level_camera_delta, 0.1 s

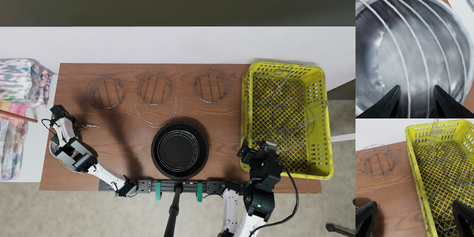R 316 762 60, 25 57 78, 95 0 -30, 90. L -640 1051 128, -46 82 -34, -82 -24 52, 39. Camera 1102, -1 98 22, 100 1 0

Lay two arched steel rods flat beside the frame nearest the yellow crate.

R500500500500500500501 L500500500500500500501
